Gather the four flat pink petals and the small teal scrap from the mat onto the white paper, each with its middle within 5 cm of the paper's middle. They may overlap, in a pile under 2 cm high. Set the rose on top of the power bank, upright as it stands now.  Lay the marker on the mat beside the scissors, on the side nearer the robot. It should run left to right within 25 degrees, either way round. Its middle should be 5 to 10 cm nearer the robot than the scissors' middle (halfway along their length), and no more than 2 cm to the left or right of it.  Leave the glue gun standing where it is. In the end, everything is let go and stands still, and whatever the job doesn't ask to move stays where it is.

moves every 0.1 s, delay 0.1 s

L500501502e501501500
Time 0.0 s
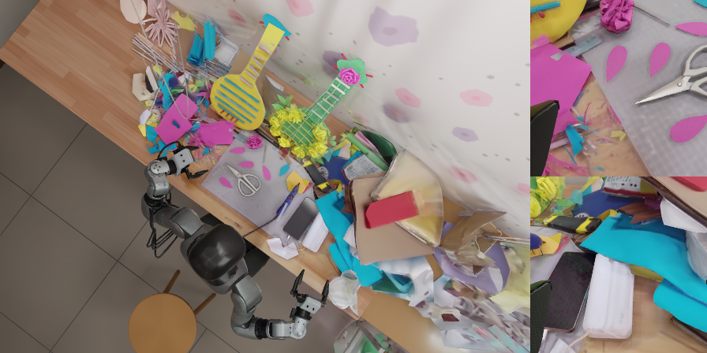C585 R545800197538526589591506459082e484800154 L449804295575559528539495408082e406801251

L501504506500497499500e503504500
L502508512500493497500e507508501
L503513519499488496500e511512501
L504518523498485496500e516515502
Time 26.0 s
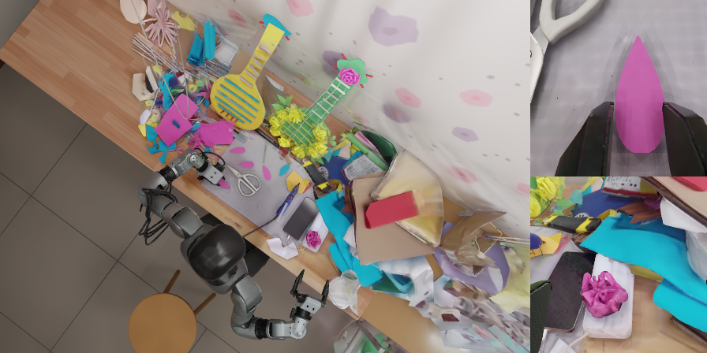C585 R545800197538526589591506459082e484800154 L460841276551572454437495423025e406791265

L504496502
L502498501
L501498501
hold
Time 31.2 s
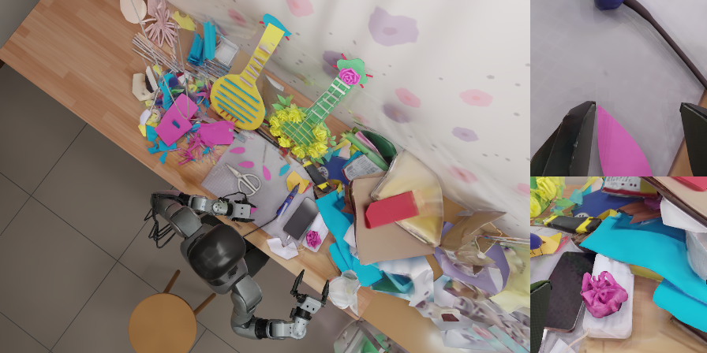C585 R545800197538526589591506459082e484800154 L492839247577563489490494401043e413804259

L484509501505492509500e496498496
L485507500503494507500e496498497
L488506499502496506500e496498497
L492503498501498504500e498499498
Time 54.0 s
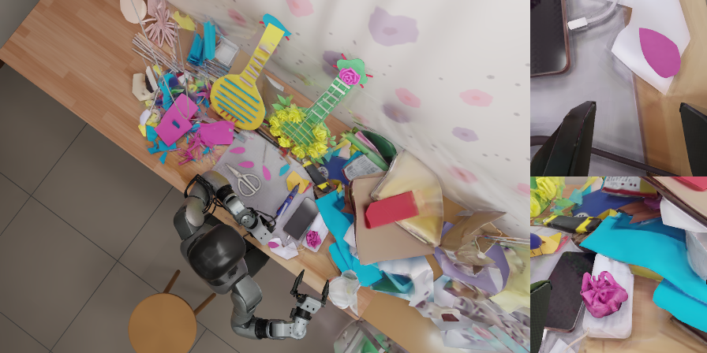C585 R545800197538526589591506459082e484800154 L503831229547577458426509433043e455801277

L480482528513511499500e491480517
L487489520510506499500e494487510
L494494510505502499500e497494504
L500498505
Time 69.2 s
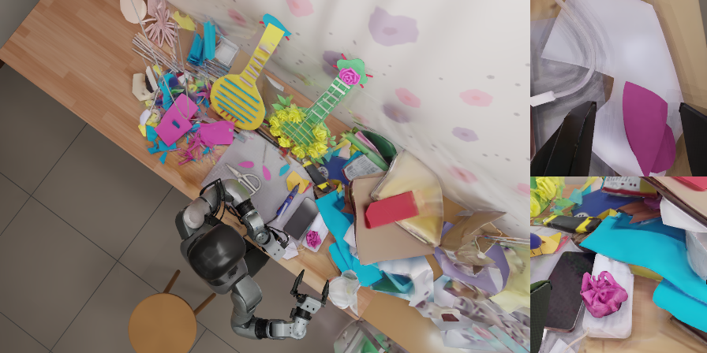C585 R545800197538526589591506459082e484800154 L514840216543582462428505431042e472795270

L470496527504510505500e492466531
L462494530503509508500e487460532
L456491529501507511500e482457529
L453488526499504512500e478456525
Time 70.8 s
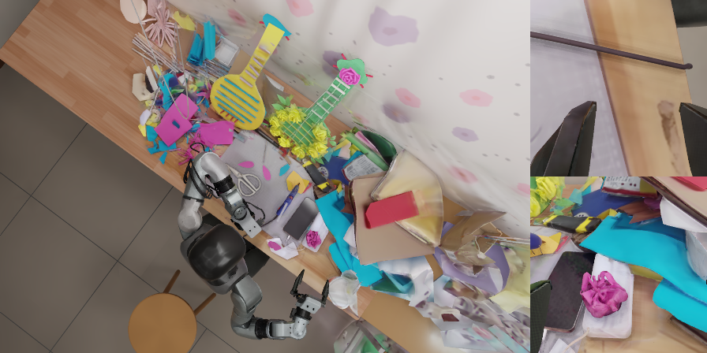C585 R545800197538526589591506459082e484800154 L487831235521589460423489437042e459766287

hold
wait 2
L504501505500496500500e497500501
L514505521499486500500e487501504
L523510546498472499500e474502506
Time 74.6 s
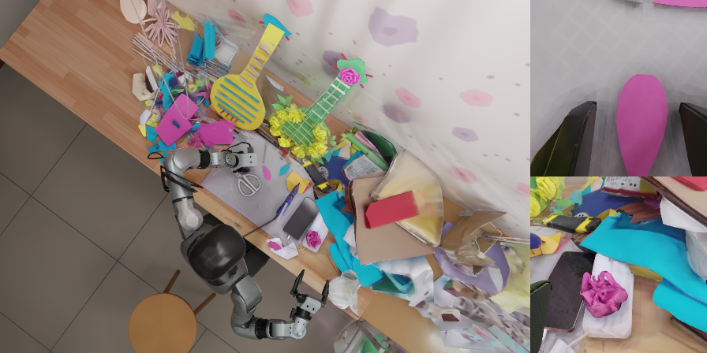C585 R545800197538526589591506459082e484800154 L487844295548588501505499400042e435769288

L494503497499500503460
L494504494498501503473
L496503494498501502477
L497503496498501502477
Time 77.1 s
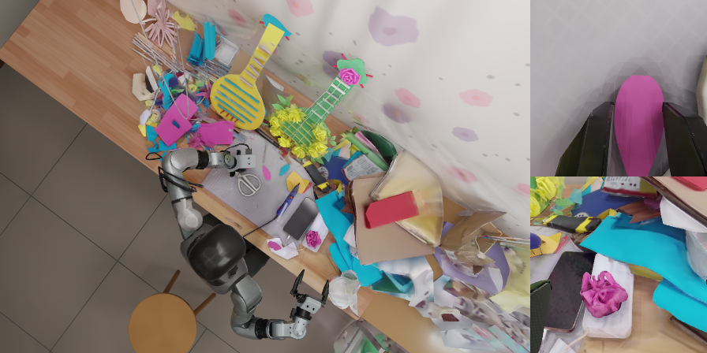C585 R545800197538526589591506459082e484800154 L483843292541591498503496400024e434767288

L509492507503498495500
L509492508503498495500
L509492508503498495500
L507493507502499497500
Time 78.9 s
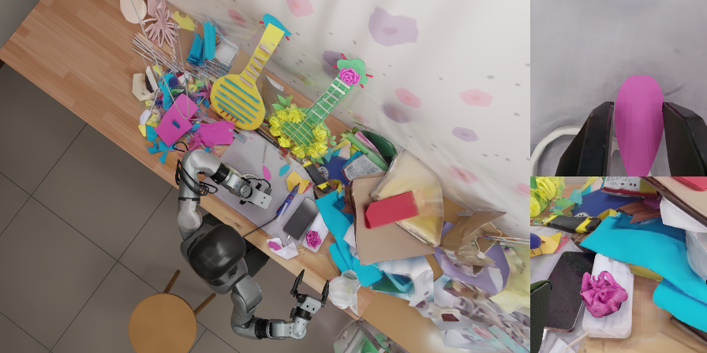C585 R545800197538526589591506459082e484800154 L496834252535590475442500418024e453764288

L467492453510535503500e532490488
L473496474507523502500e520494491
L485499490504511501500e509497496
L493500498502504501500
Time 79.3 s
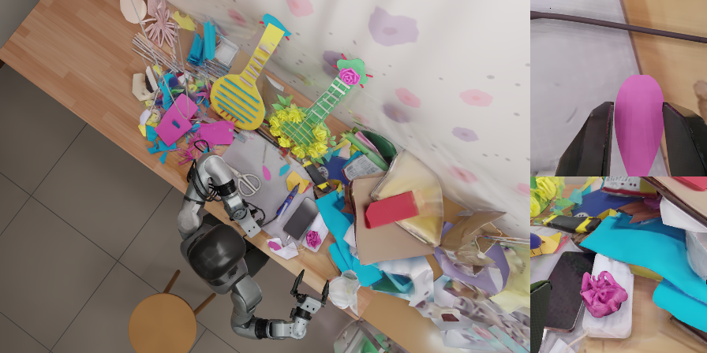C585 R545800197538526589591506459082e484800154 L487831239525593473419505442024e463761285

L496501500
L497501500
L497502500
L498502500
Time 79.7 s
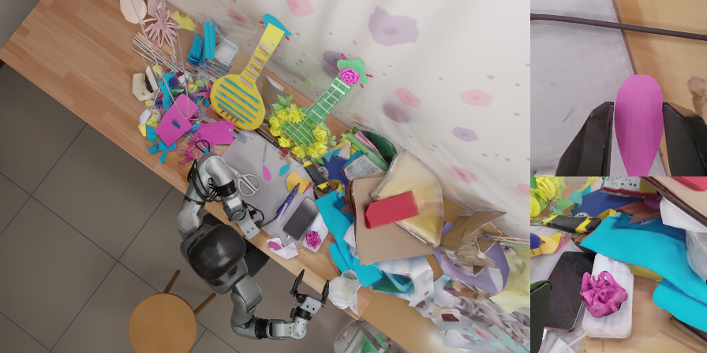C585 R545800197538526589591506459082e484800154 L487831239524593473418505442024e463760285

L498501500
hold
hold
hold
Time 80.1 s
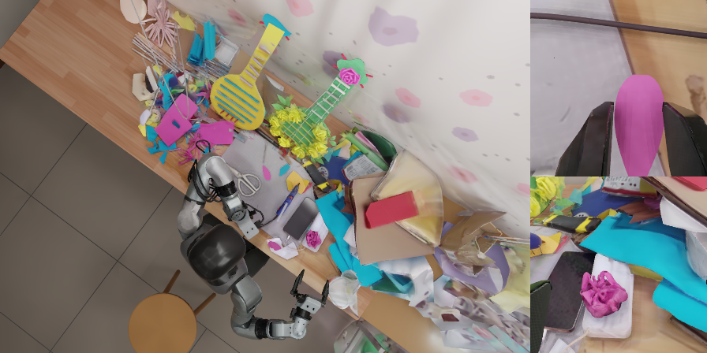C585 R545800197538526589591506459082e484800154 L487831239523594473418504443024e464761284

L504502498499499499500e502503500
L515505492497497497500e510510497
L530510482495493494500e519521493
L545513471492489491500e527531487
L553514461489485490500e529539481
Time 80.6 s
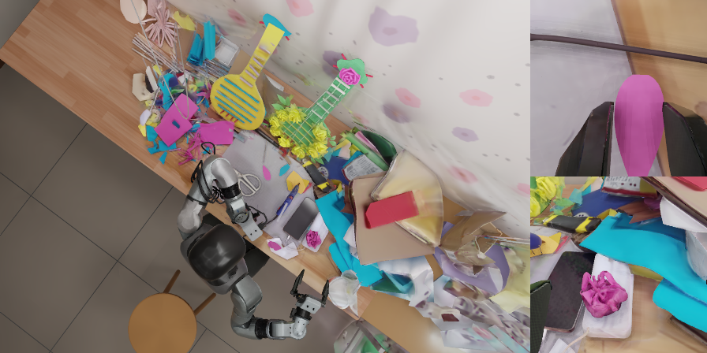C585 R545800197538526589591506459082e484800154 L494835233529591470421505439024e469768281

L557512457487481489500e527542476
L554509455486478490500e522541472
L548504459486478492500e516537471
L538501468488480495500e510529475
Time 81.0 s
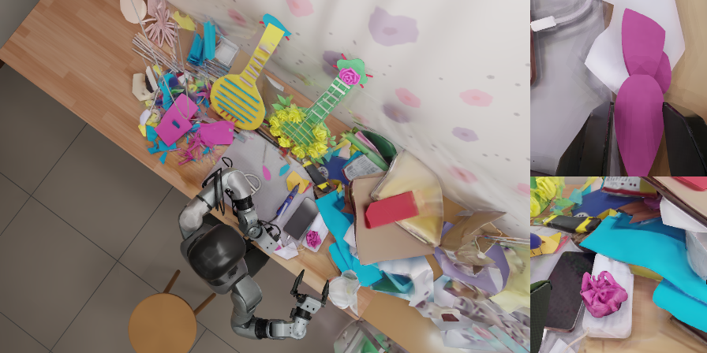C585 R545800197538526589591506459082e484800154 L510840216544582464436501423024e478781273

L526499481492485497500e505518483
L515497491496491498500e503508492
L507497497498496499500
L503497497
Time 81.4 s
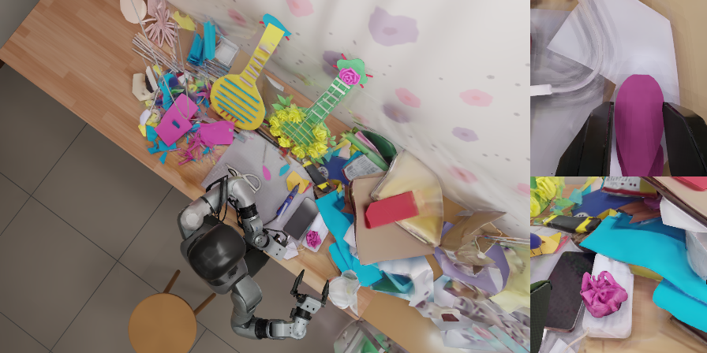C585 R545800197538526589591506459082e484800154 L516841212551579467446499416024e480787268

L502497497
L502497497
L502497497
L501498498
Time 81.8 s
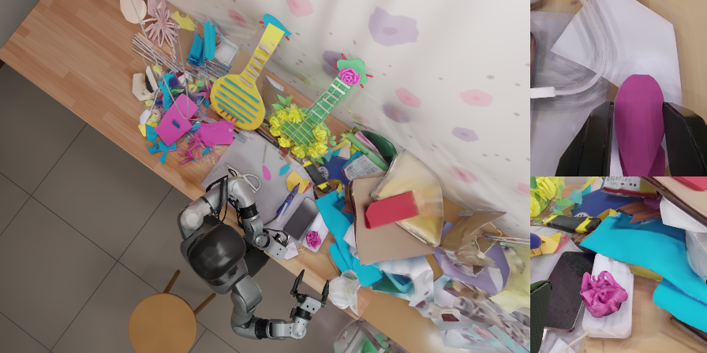C585 R545800197538526589591506459082e484800154 L517840212551579466446499416024e480787268

L500499498
L500499499
hold
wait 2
L500499500500500500519
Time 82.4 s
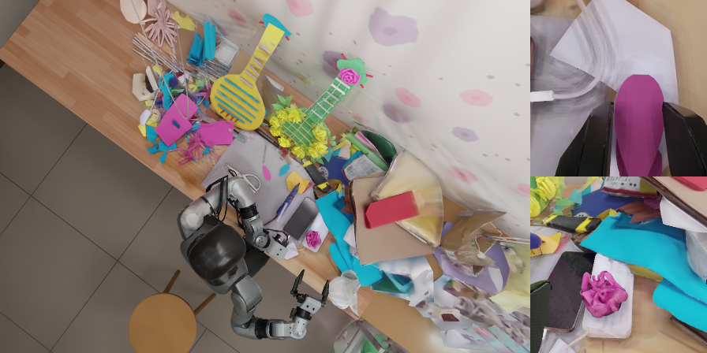C585 R545800197538526589591506459082e484800154 L517840212551579466447498415024e480787268

L500499500500500500519
L500499500500500500512
hold
hold
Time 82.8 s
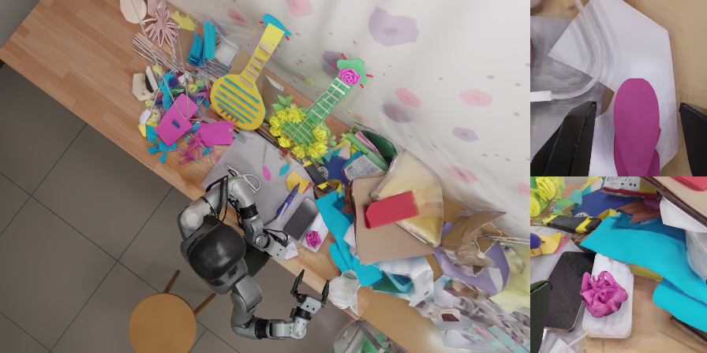C585 R545800197538526589591506459082e484800154 L517840211551579465447497415043e480787268

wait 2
L500500502500501499500e500498501
L498499505501504499500e498495505
L495499510502509498500e496491510
L490499516504514497500e494486515
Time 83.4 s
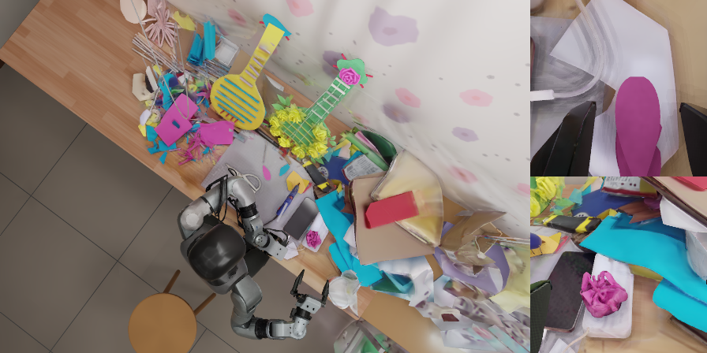C585 R545800197538526589591506459082e484800154 L516839213550578464444498417043e479784270

L485499520505518498500e491481519
L478499522505522499500e488478521
L471499525506524501500e484475522
L465498528506525504500e481473521
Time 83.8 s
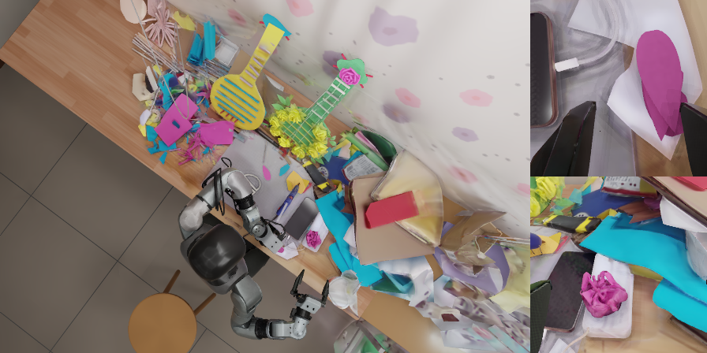C585 R545800197538526589591506459082e484800154 L511838222543580458427504432043e475777277

L459498528506524506500e479473519
L455497529507523508500e477473517
L453496527506521509500e476475514
L454496525506519510500e475478511
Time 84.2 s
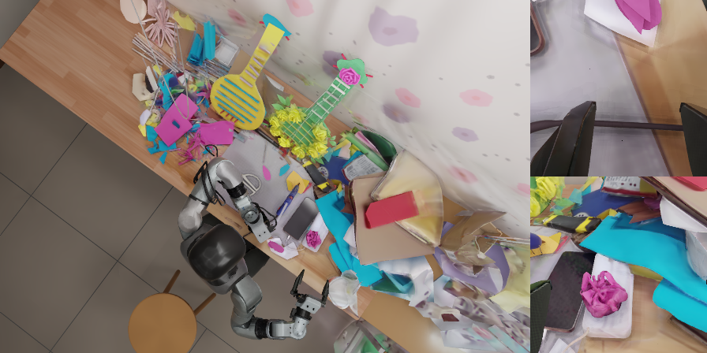C585 R545800197538526589591506459082e484800154 L497835232526585454411502454043e467767283

L457496521505516510500e477482508
L462496517504514510500e480486506
L470497514503510508500e484489504
L479499509502506506500e490494502
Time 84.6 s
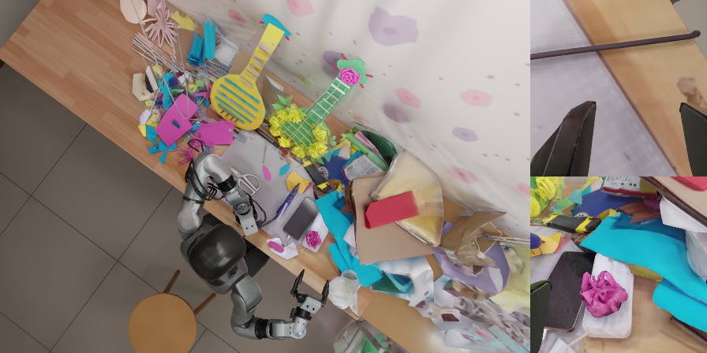C585 R545800197538526589591506459082e484800154 L485833239510589455405495469043e460761286

L488501505502503503500e495497501
L494502503
L497502503
L498502503
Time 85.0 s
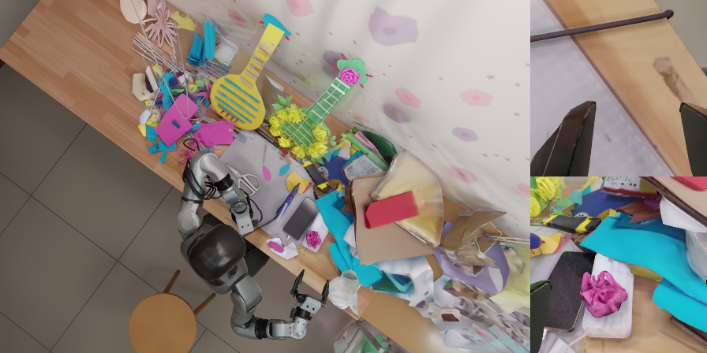C585 R545800197538526589591506459082e484800154 L482832239507589456404493472043e458760286

L498502503
L498502503
L499502502
hold
hold
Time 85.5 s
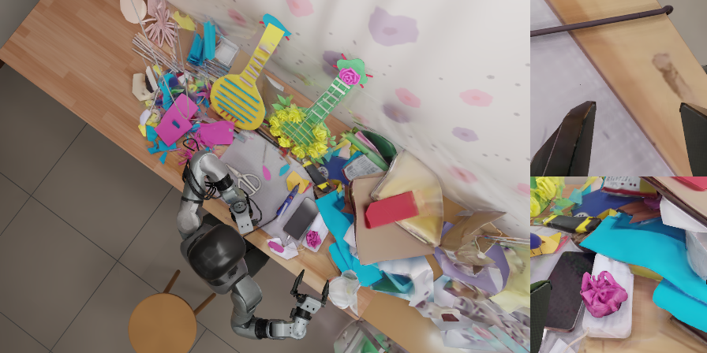C585 R545800197538526589591506459082e484800154 L482833240507590456404493471043e458760287

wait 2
L502501502e500500500
L508502506e501502500
L516504512502500498500e502503500
L525506519503500497500e503505500
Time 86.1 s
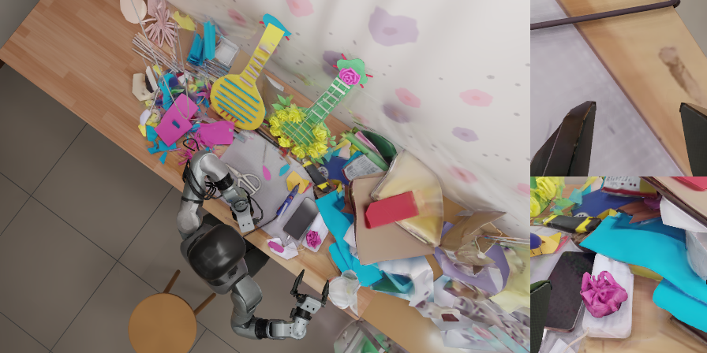C585 R545800197538526589591506459082e484800154 L484834243507590458405493471043e458761286

L530508526505501496500e504507500
L534509535507501496500e505508500
L534509541509501497500e505509500
L532508547510501498500e505509499
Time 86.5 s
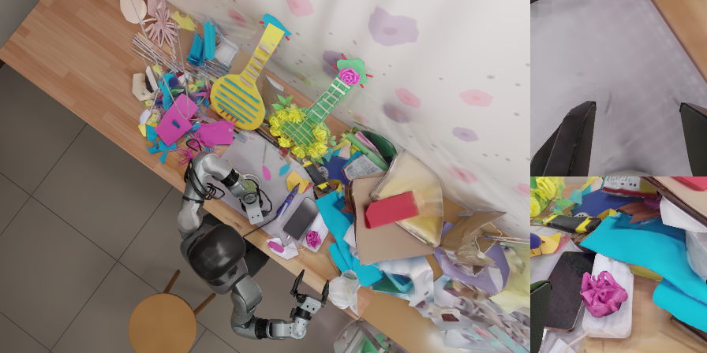C585 R545800197538526589591506459082e484800154 L494838253508593465404498472043e460763286

L528506550511501499500e504509499
L523504552512500500500e504509499
L517503551512500502500e504509499
L511502548511499503500e504508499
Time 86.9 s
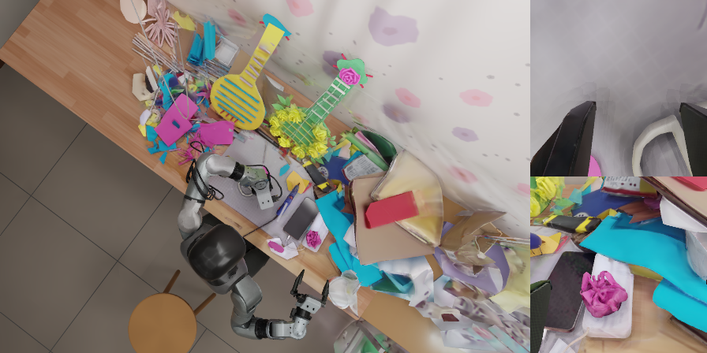C585 R545800197538526589591506459082e484800154 L501841271506597478404500472043e461767286

L507500541510499503500e503506499
L504499532508498503500e502505499
L503499521505499502500e502503499
L503498511e501502500
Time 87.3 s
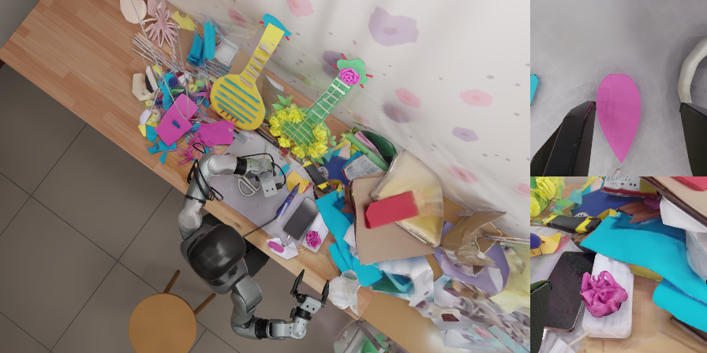C585 R545800197538526589591506459082e484800154 L502841283502599488404498471043e462768286

L502498504
hold
L502499501
L502499500
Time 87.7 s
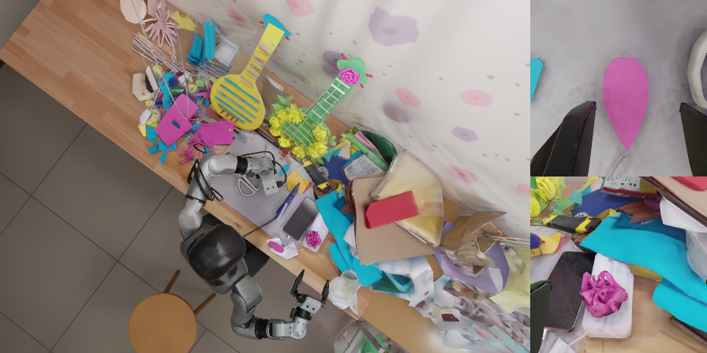C585 R545800197538526589591506459082e484800154 L502841283501599489404498471043e463769286

L502499500
L501499501
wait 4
L501505501e502504499
L501515504499500502500e506512497
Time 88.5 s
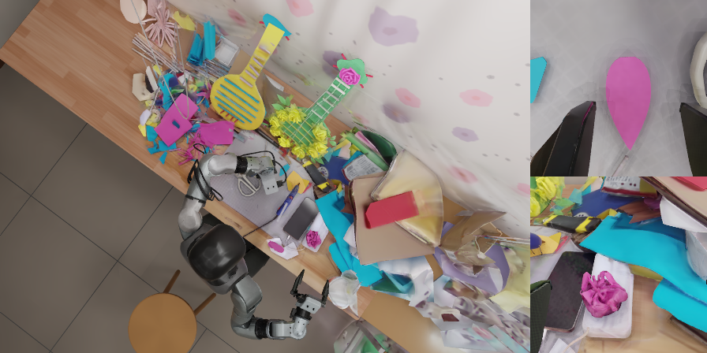C585 R545800197538526589591506459082e484800154 L502841284502599488404498471043e463770286

L501518505e507515496
L501511505e505509497
L500505504
L498505501
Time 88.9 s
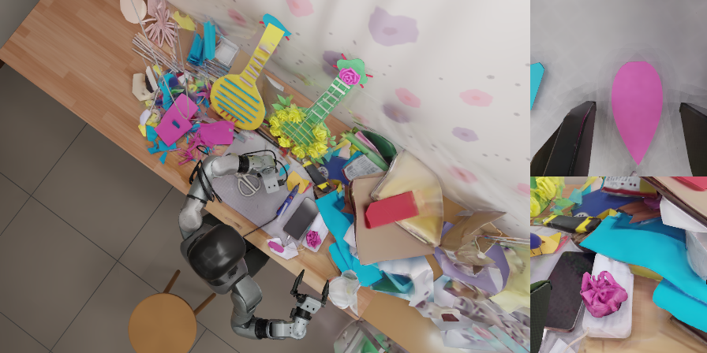C585 R545800197538526589591506459082e484800154 L503845284501599486404497472043e464772285

L498505500
L497505500
L497505500
L497505500
L497505500
L497505500
L497505500
L497505500
L497505500
L497505500
L497505500
L497504500501499501460
L497503500501499501460
